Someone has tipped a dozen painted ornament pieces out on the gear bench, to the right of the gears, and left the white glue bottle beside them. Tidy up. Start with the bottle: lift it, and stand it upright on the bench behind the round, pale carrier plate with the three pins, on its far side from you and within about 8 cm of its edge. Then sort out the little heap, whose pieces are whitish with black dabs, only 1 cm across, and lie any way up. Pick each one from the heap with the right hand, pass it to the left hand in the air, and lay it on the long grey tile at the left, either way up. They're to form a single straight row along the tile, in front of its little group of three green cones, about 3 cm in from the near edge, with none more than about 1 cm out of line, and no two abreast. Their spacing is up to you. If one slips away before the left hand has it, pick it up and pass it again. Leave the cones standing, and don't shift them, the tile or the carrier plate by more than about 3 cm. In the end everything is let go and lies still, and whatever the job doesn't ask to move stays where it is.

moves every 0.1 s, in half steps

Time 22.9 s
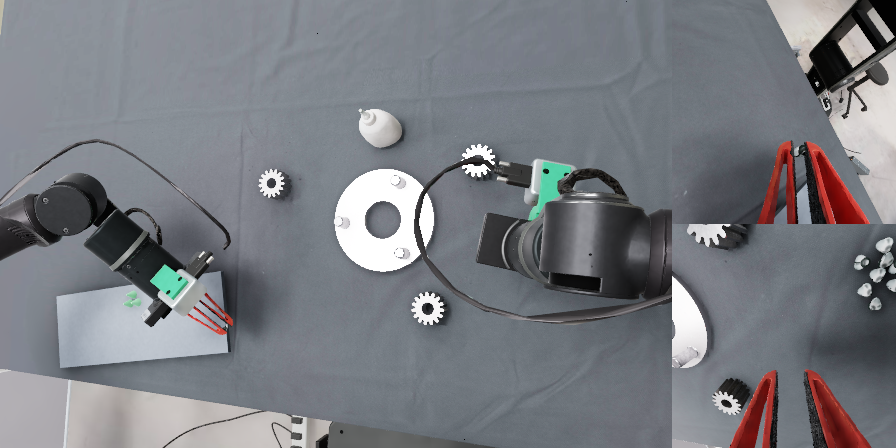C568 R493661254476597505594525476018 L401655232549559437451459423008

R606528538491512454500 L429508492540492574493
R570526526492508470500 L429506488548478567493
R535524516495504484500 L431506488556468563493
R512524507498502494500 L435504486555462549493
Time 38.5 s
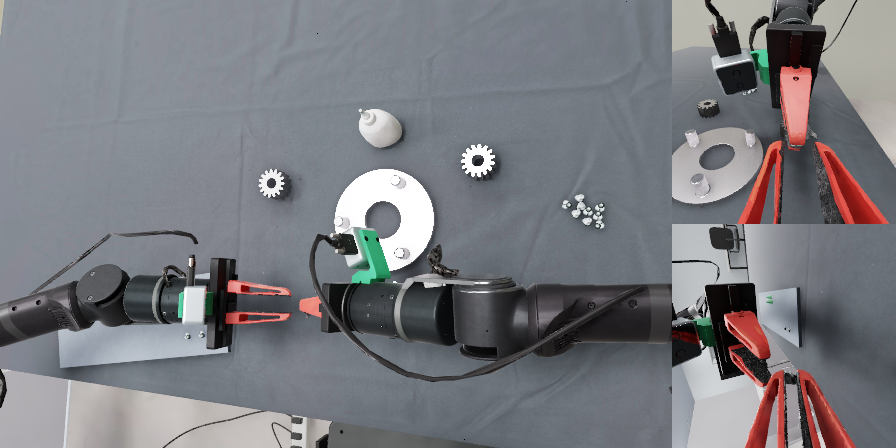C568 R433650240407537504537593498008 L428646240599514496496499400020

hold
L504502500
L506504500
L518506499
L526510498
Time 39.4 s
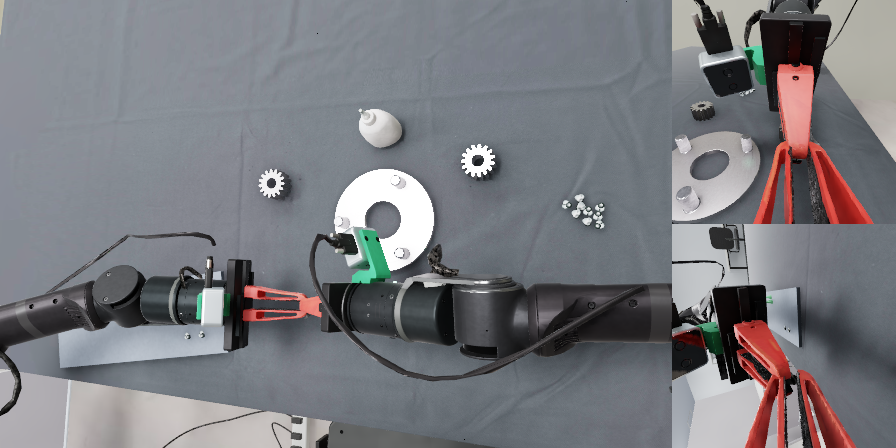C568 R433650240407537504537593498008 L433648240599514496496500400010

L500502502500500500491
L498502502500500500491
L498502502500500500491
L498502502
hold
R500500500500500500514
R500500500500500500511
R498500498500498500507 L498500502500498502493
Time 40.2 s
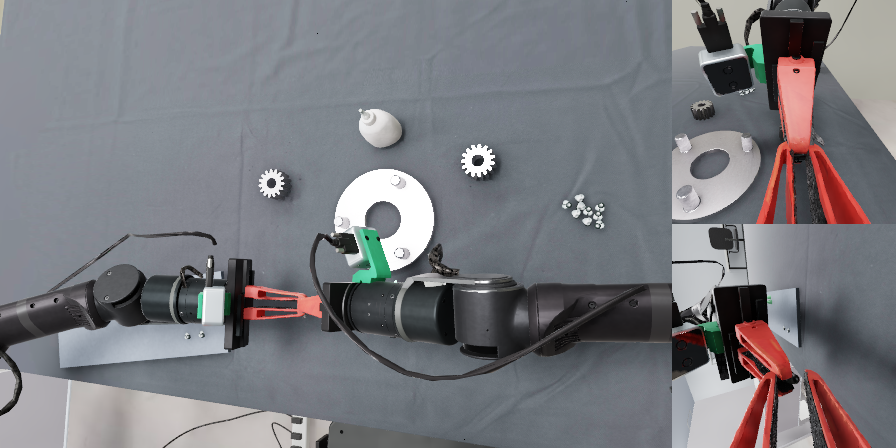C568 R433650240407537504537593498018 L433649240599514496496500400008

L500498500500500500493
L502496498500500500493
L502498498
hold
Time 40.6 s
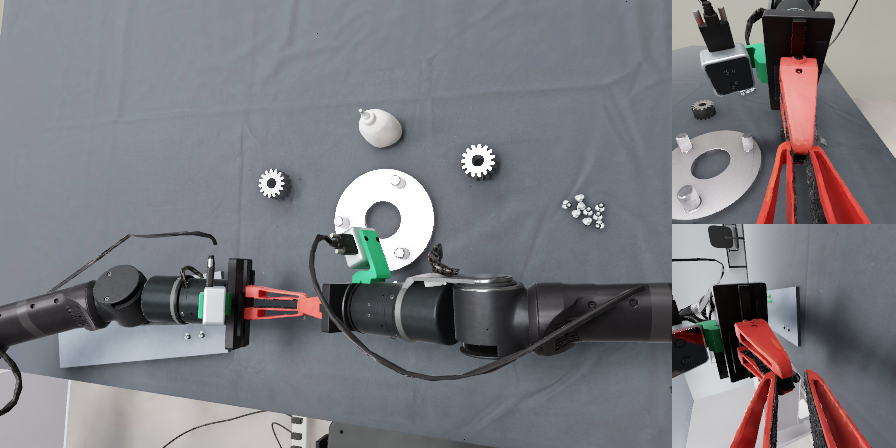C568 R433650240407537504537593499018 L433648240599514496496500400008

hold
R504498500 L496500500
R506498500 L494498500
R516496501502500498500 L484498499500502500493
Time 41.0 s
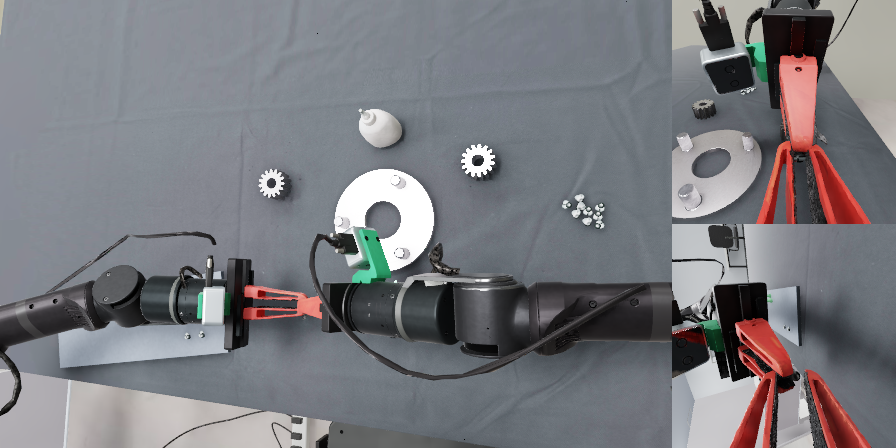C568 R434650240407537504537593499018 L433648240599514496496500400008

R526494502504500496500 L474498500
R549498513519496483500 L458504496496514500493
R568506524532492470500 L446510495492526502493
R599510544545482453500 L428518494491540513493
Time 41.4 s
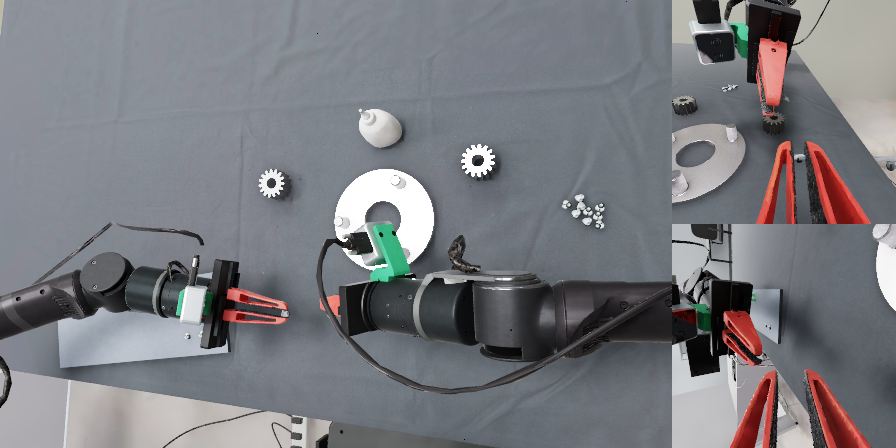C568 R441650241411546505546588511018 L426648237598513484485495401008

R619514555556474439500 L417520489489550521493
R632512566556466435500 L411522491494550536493
R632510566550458433500 L411520491497548550493
R634516568542452433500 L411516489504538562493
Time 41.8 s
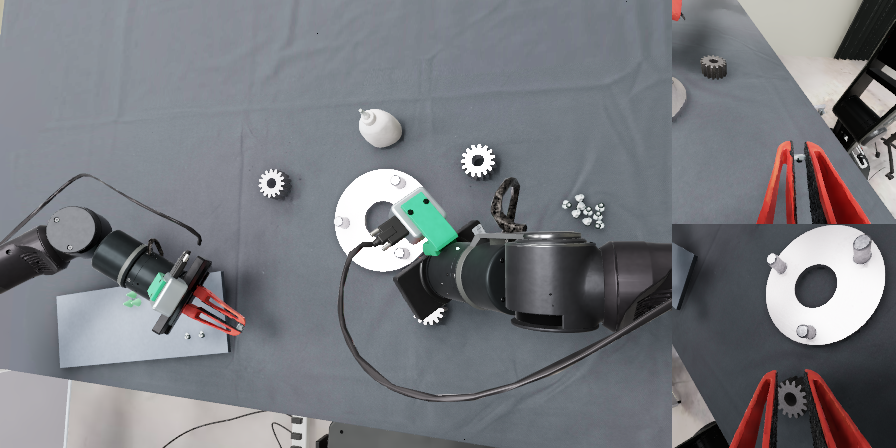C568 R469656252443582508568541561018 L405654232576538447453475415008

R630518566534446436500 L409518491512528571493
R630526566522444439500 L407514485523514577493
R628530563512442439500 L407516487531500580493
R615530555503446446500 L405514484541482580493
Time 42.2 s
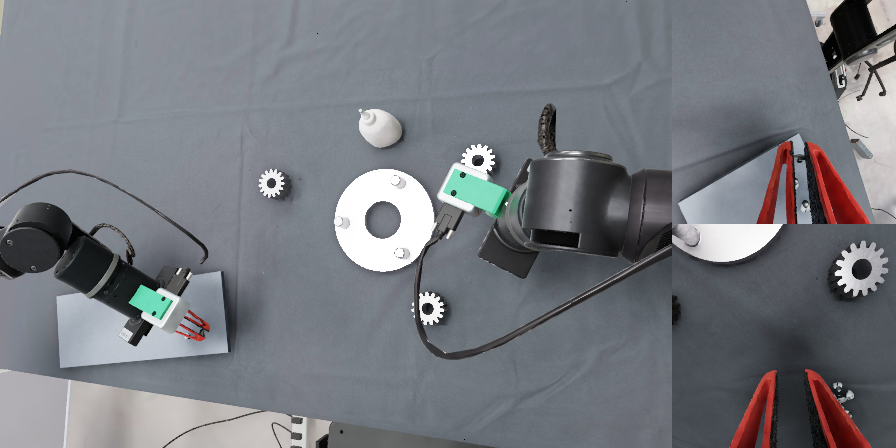C568 R496662264481598505543504590018 L387659229537580453469463412008

R597528546497450456500 L405514484551472577493
R562528530496466470500 L411510479554464563493
R535528516495482482500 L423510479555460549493
R510528505496490492500 L444514475536470530493
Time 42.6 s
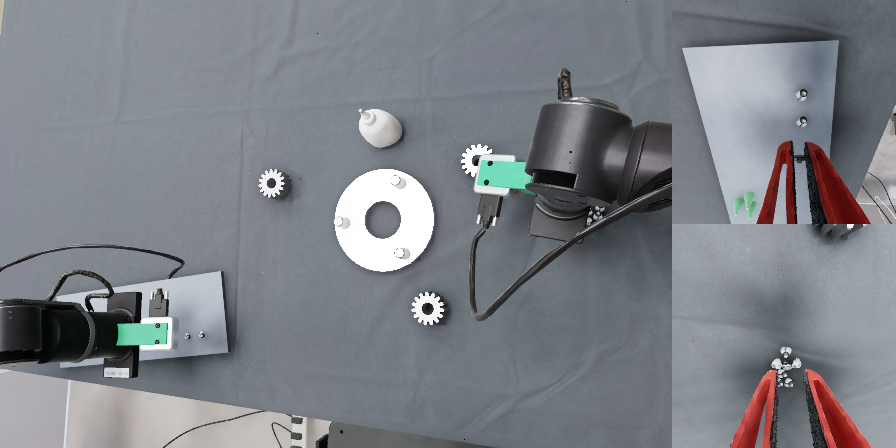C568 R508666270499600501523499597018 L371662229506599492504492400008

R500530498 L469518476519482515493
R498524494 L485522489508490508493
R498516494 L495524488
R498510496 L500518496
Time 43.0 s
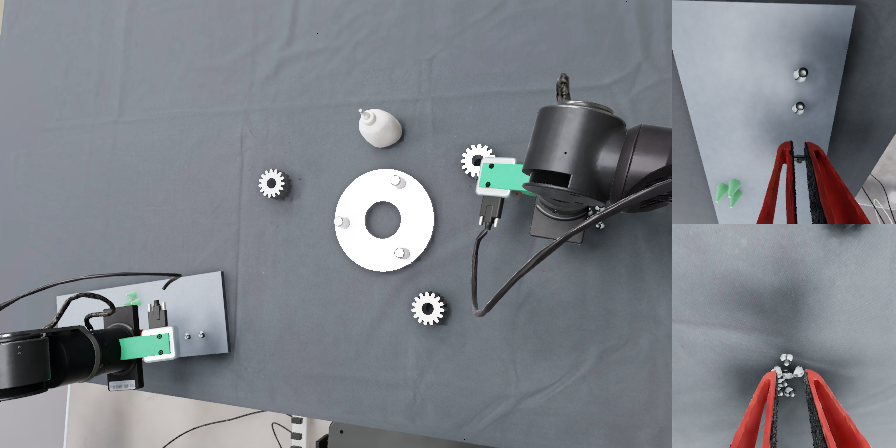C568 R508670270500600500522500598018 L367666226500600501512501401008

R498506498 L500512498
R498504498 L502506500
L502504500
L502504500
L502504500
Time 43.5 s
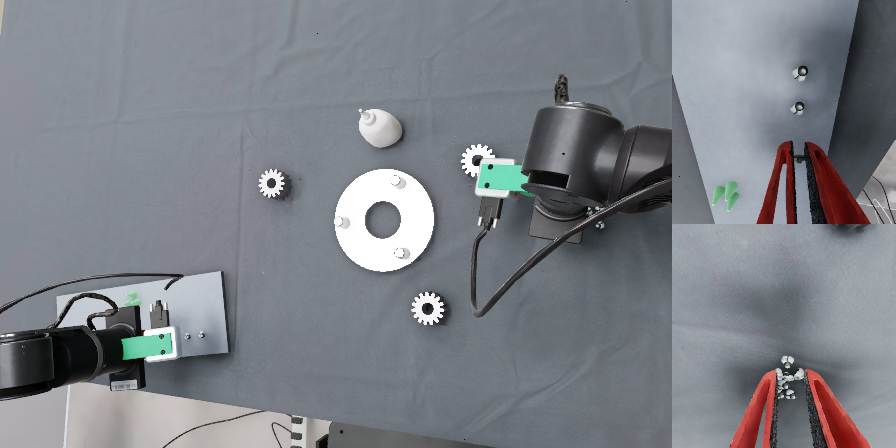C568 R508670269500600499522500598018 L367667225499600500512500401008

hold
hold
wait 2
R500504500 L502508500
R500508500 L502514500
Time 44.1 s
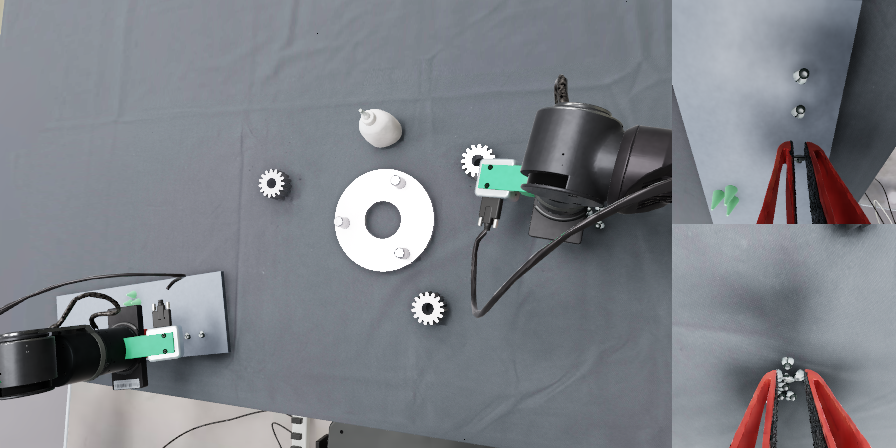C568 R508671270500600500522500598018 L367667226499600500512501401008

R500516498 L502522500
R498522496 L502528500
R498524494 L502522498
R498522496 L502514496
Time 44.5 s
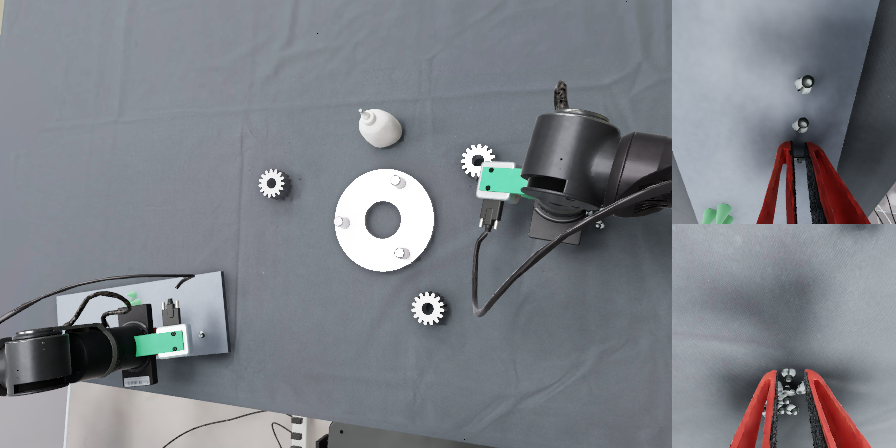C568 R508675269500600500522500598018 L367672226500600500513500401008

R498514498 L500506498500500500514
R498508498 L500502500500500500513
R500504498500500502482 L500502500500500500509
R500502498500500500482
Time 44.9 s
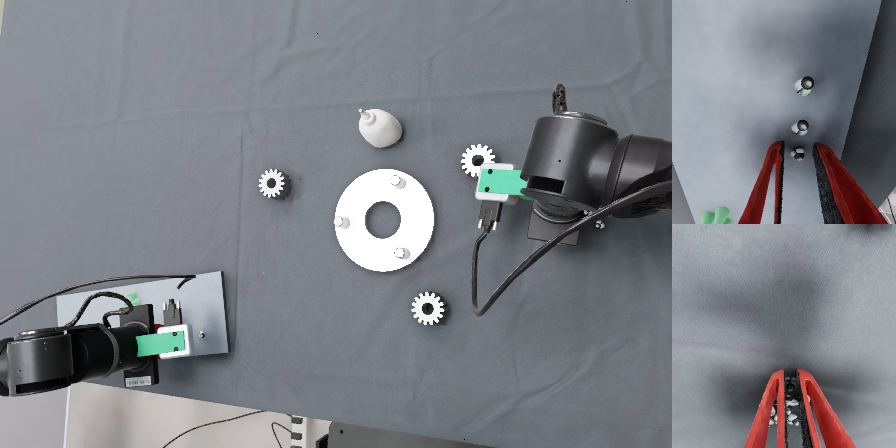C568 R507676269500600500521500598008 L367672226500600500513501401019

R502502498500500500493
R502502498500500500493
R504502498500500500493
L500494500
L500490500
R500496498 L500476500498502500500
R500490498 L502462502496504498500
R498470498500502500493 L516460507483516489500
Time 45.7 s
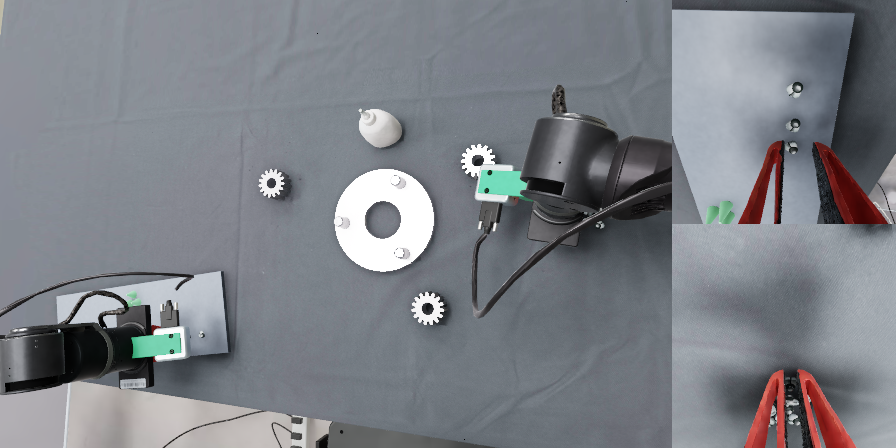C568 R507676269500600500521500598008 L369669225501600498511498401019

R496450500500504502493 L529464512469526480500
R470444496505518514493 L552466527457534458500
R447446489509532523493 L574466534448540441500
R408448471506546540493 L580464539454528431500
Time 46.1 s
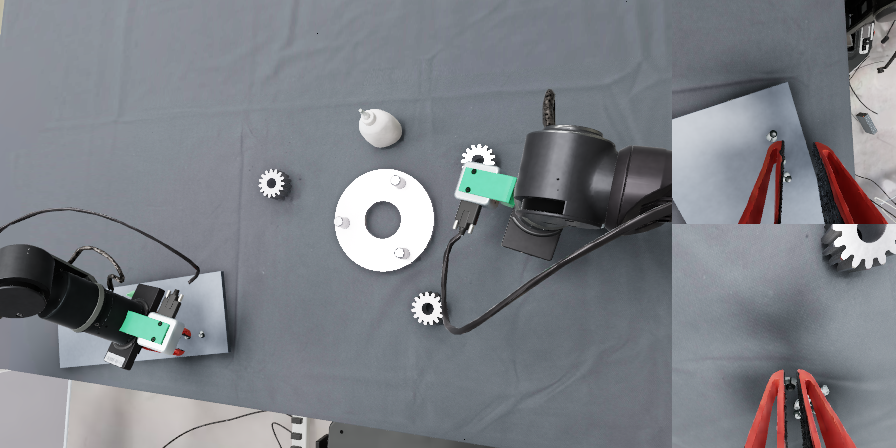C568 R498667265487599503540503592008 L380661226529586458473465410019

R383450459501560552493 L588464537459520424500
R373452451492562561493 L584468531471504422500
R371456448482560565493 L588470529477492421500
R370464442470554566493 L582472523486478427500
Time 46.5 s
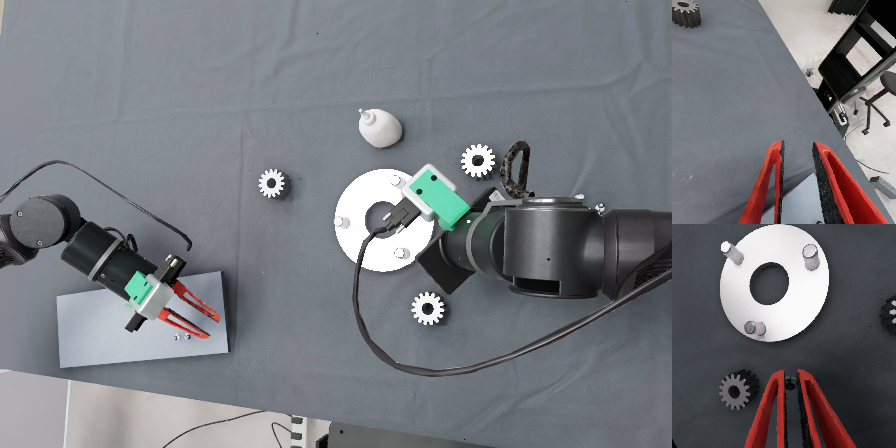C568 R474658258453587511569529567008 L396654232563553443451471418019

R368470438462550568493 L584472523492466432500
R366476438450544569493 L579472519501456446500
R362480430442534570493 L579474519508448457500
R380488441443524559493 L571472512510450471500
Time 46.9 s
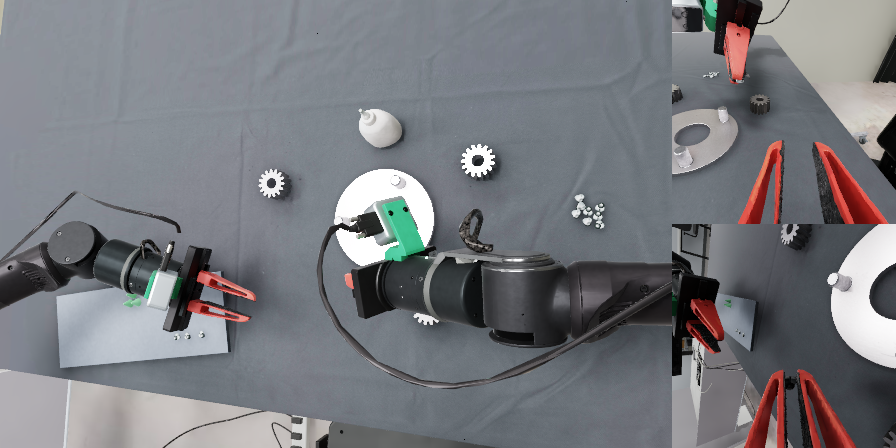C568 R448651248419557510558578524008 L415648238593520469470494405019

R397494448451514549493 L557476509507452484500
R434498468468508530493 L542484504506466492500
R463500478483502515493 L534496496500482498500
R484498493492500506493 L528502496500492500500
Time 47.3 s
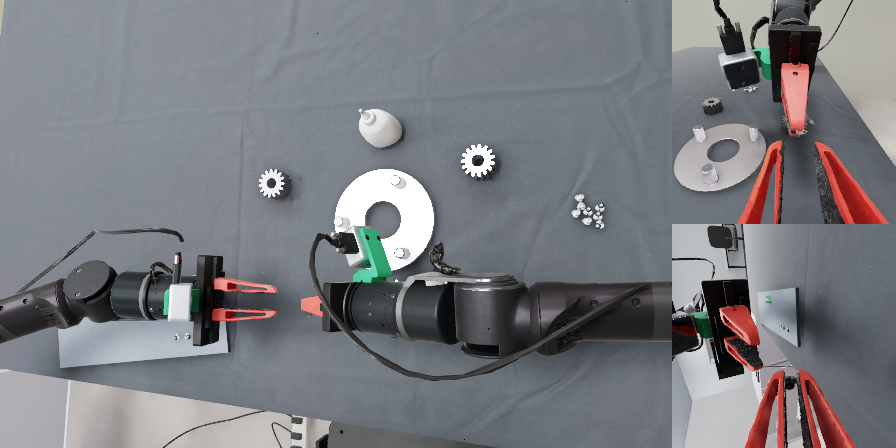C568 R434650241407538504538593499008 L425646241599515496495500400019

R496498502 L526506494
L522502495
L516500495
R498498502 L506500498
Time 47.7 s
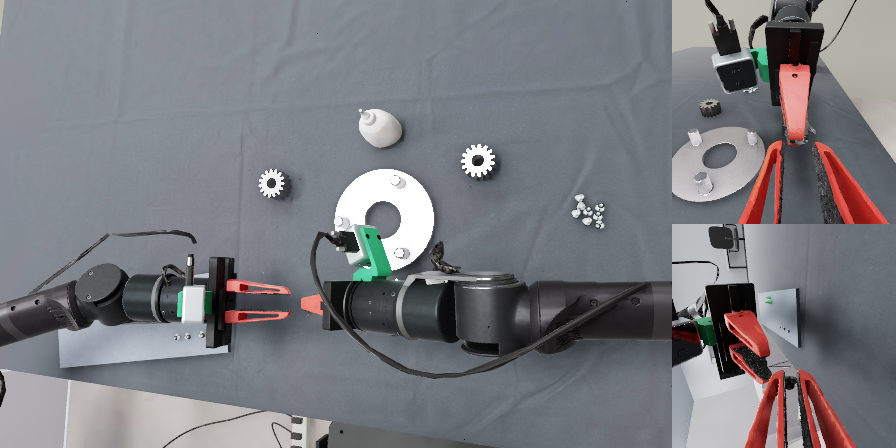C568 R433650241407537504537593499008 L428646240599514496496500400019

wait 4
L506500498
L508502498
L520506497
L528510496
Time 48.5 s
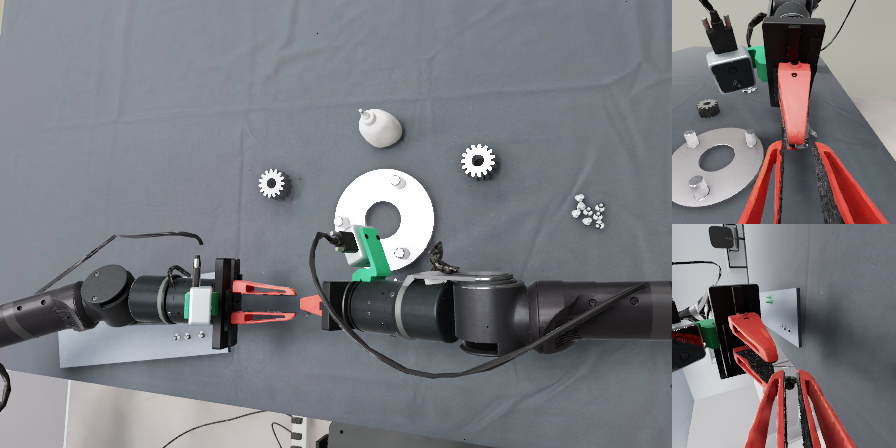C568 R433650241407537504537593499008 L430647240599514496496501400019

L524508497
L516506497
L506504502500500500481
L502502502498500500481
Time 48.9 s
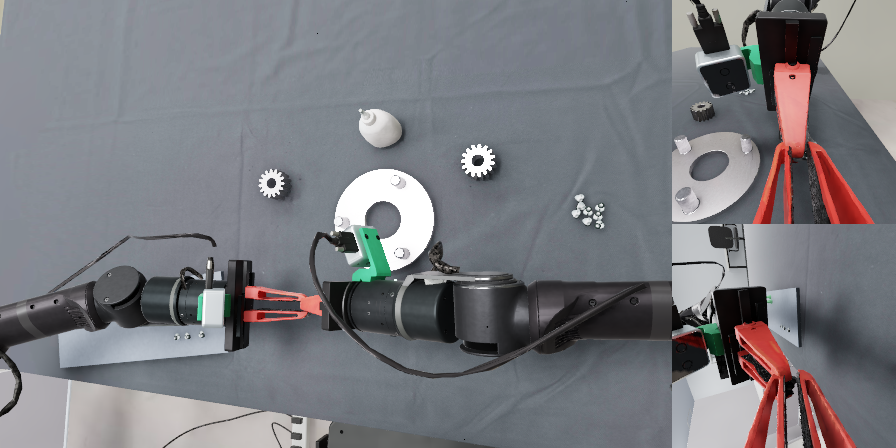C568 R433650241407537504537593498008 L433648239599514496496500400010

L500502500500500500491
L500502500500500502491
L500502502500500502491
hold
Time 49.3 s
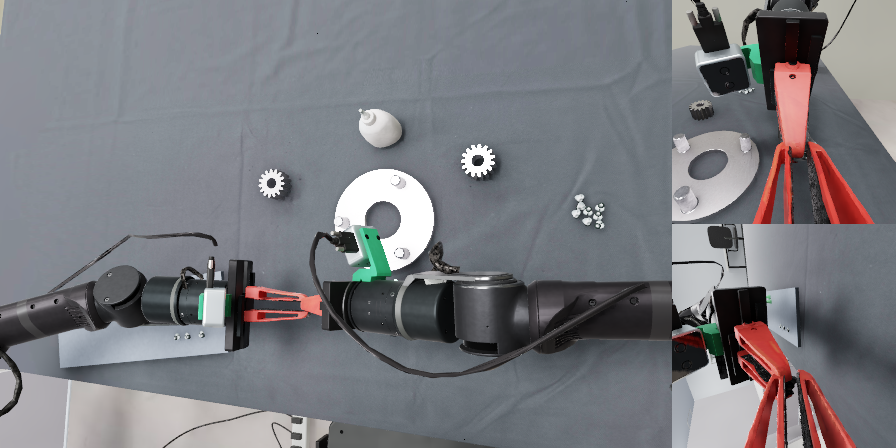C568 R433650241407538504537593498008 L433648239599514495495499400010

hold
R500498500500500500514
R500498500500500500511
R500498502500500500506 L500500498500500500493
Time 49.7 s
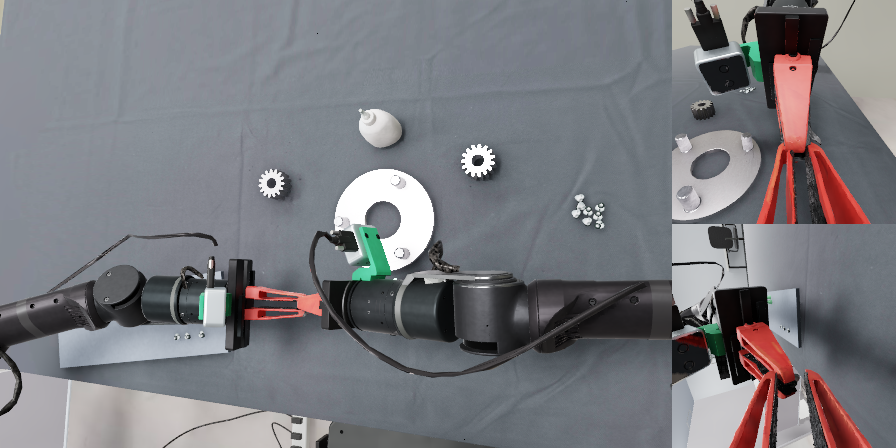C568 R433650241407537504537593498018 L433649240599515496496501400008

L500498500498498498493
L500500500498498498493
hold
hold
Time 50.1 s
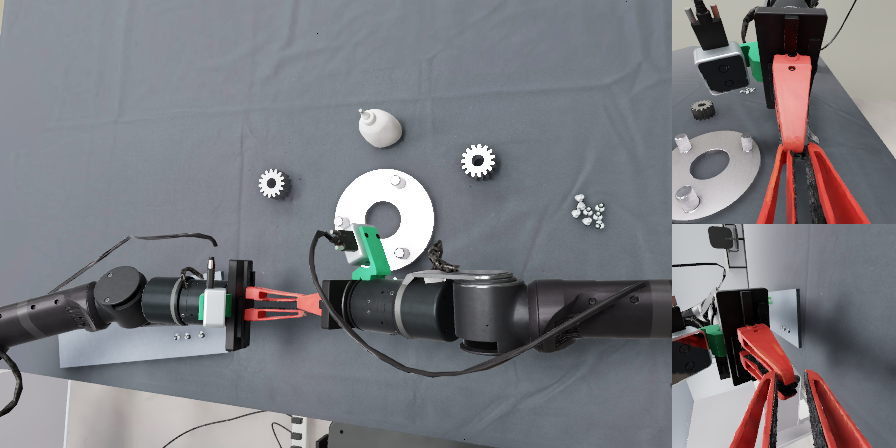C568 R433650241407537504537593498018 L433649239599514496496500400008

hold
R504500498 L496498500
R506498498 L494498500
R516496501 L484498501500502500493
R526494502502500498500 L474498500
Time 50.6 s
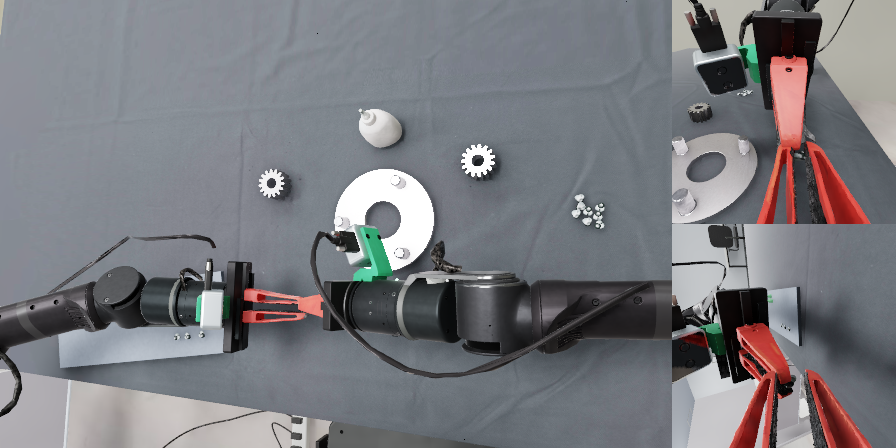C568 R434650241407537504537593498018 L433648239599513495495500400008

R551498515507502484500 L454506499498512504493
R572504526510502469500 L440510496494524504493
R603510544515502453500 L420516495495536514493
R626512559519502443500 L405520490493544522493
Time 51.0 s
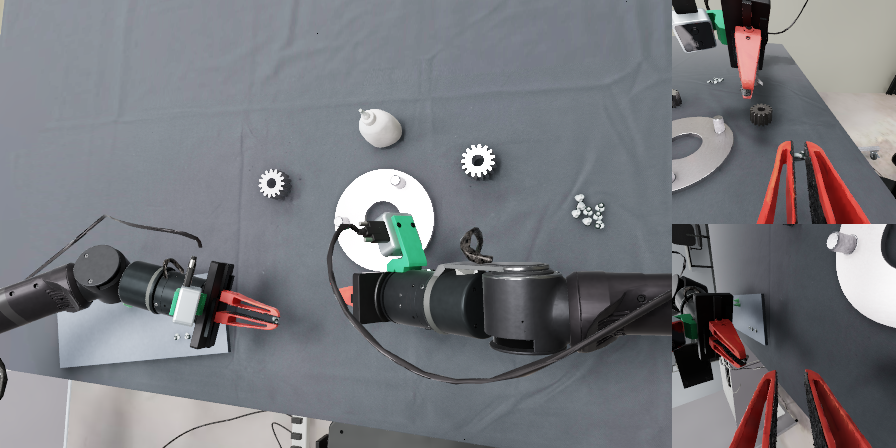C568 R449652245419559506559580505018 L420650234594517472473492404008

R640512568518500437500 L395522492496544538493
R642514570516498437500 L395522492497542552493
R640516570510496439500 L395518492504532562493
R638520568506494440500 L395518494510524570493
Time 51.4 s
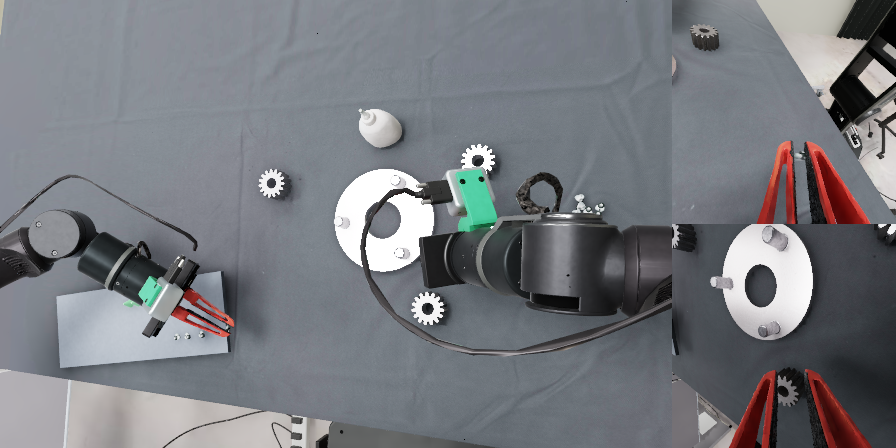C568 R474656254448585509585551513018 L402656231574544449455475414008

R638526568500492440500 L393512488519510577493
R636528564497492442500 L395512488527500581493
R622530559493494450500 L393512484537484580493
R605530548490492459500 L393514484547472577493
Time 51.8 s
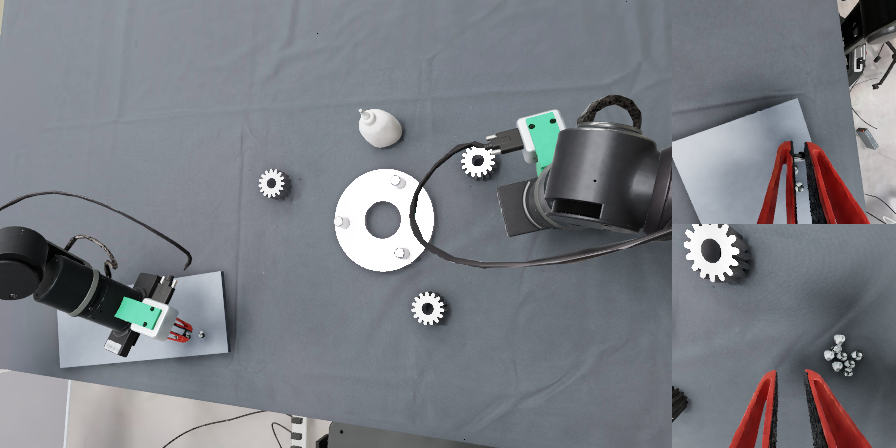C568 R505664267489599504597510520018 L378661228529589465480470407008

R568528532490494473500 L403510480550464565493
R537526520493498484500 L413508477551460553493
R510526507496500494500 L441512477534472532493
R500530498 L463516478517484517493
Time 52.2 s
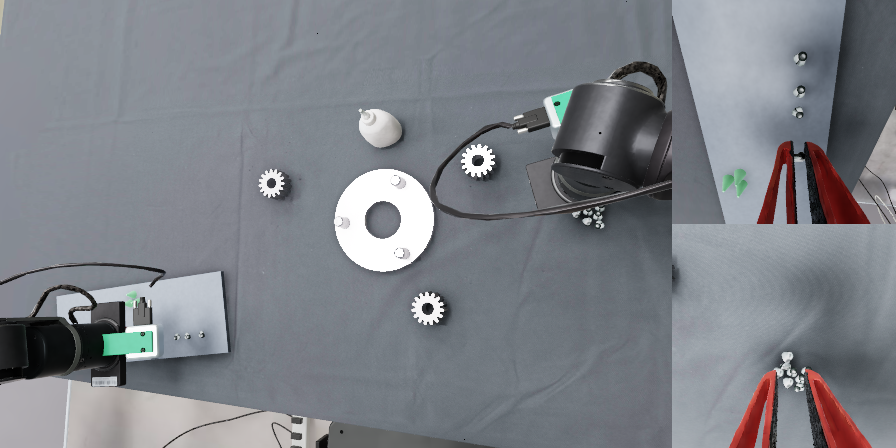C568 R512668272499600500598500521018 L364663226503600498510498401008

R498524494 L481522489508492508493
R498516494 L493522488
R500508498 L496516492
R500504500 L496510498
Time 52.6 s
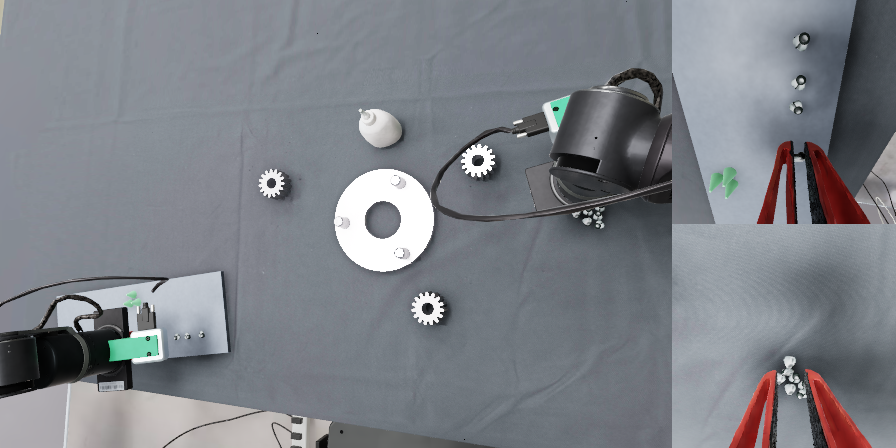C568 R512670271500600500598501521018 L362666225500600500512500401008

L498506500
hold
hold
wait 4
R500504500 L500506500
